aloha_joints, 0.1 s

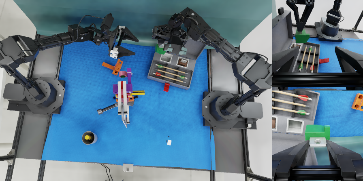R joints -40 7 -6 13 81 -132, 236 -121 248, -9 22 -97, -1 98 22, 30. L joints 43 9 24 74 -57 -66, 209 8 267, -17 -98 -10, -97 15 19, 66. Camera -195 -21 1047, 25 1 -97, 8 -100 1
[0.757, 0.150, 0.418, 1.291, -0.994, -1.156, 0.99, -0.703, 0.114, -0.105, 0.221, 1.421, -2.311, 0.45]

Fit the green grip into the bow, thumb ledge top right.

[0.798, 0.142, 0.387, 1.358, -1.091, -1.309, 1.00, -0.684, 0.108, -0.183, 0.304, 1.461, -2.371, 0.00]
